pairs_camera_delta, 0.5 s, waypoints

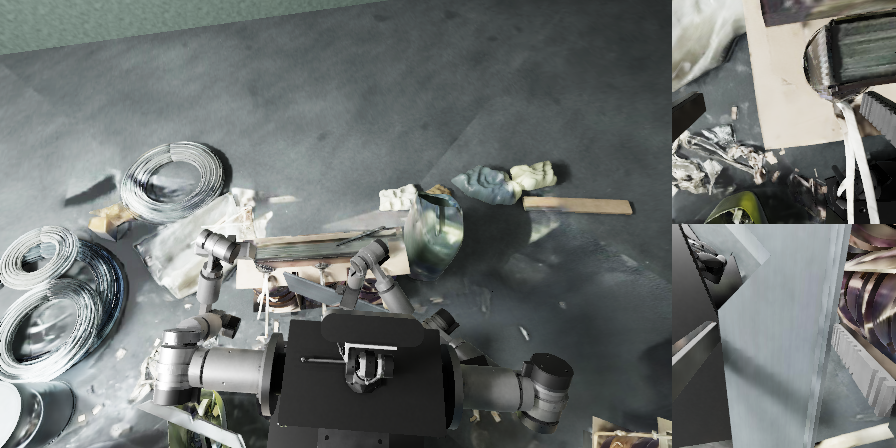R 49 269 1221, -3 52 85, 33 -80 50, 66. L -328 110 1224, 1 23 97, 100 5 -3, 92. Camera 1255, 1 -48 -88

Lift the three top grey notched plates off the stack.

R: position x=+1 y=+0 z=+0 rotation rx=+0.0 ry=+0.2 rz=+0.3 grip=-41 | L: position x=+0 y=+0 z=+0
